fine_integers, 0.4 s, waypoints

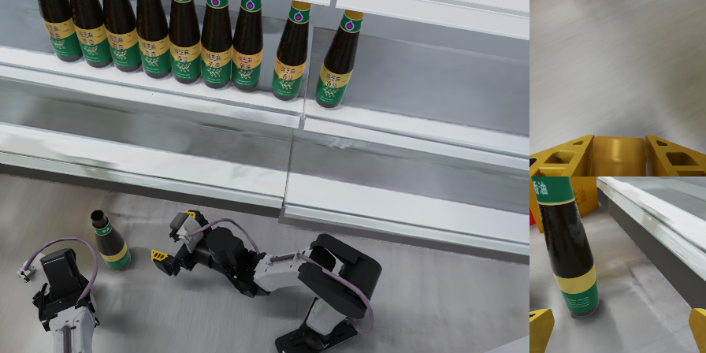R 324 25 155, 77 60 -24, 62 -79 2, 93. L 322 298 97, 56 34 -75, 52 -86 -1, 32. Camera -130 81 1108, 46 -30 -84, -41 -91 10
32409,2466,15506,-20822,-7380,-16377,9297,32229,29778,9736,-26706,-7400,-10013,3233

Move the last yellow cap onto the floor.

31414,5657,11706,-20291,-8327,-15530,9354,27781,31292,6489,-26123,-8119,-10079,0
